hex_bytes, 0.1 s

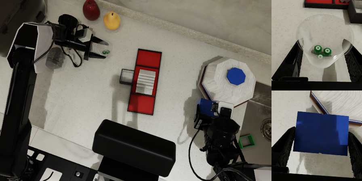R 257 651 116, 21 63 75, 96 0 -27, 76. L -125 748 394, 94 30 -13, -13 -1 -99, 57. Camera 781, 1 96 28, 100 -1 0

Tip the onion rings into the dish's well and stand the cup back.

7BE8C77F97F97FE7FE62E800800800800800800881
